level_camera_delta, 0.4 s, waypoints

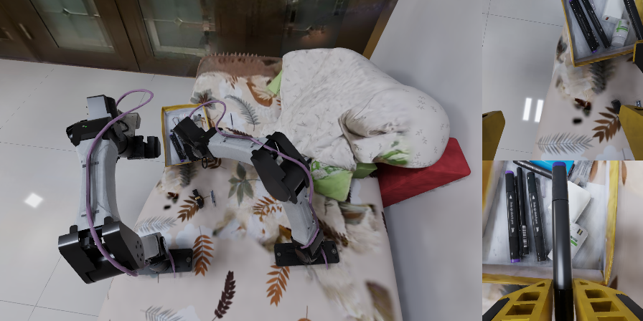R -152 772 540, -23 81 53, 93 2 37, 15. L -308 634 438, -1 89 45, 100 -2 7, 94. Camera 868, 0 84 54, 100 0 0

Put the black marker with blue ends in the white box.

R435513524500491497495 L500500500500500500501
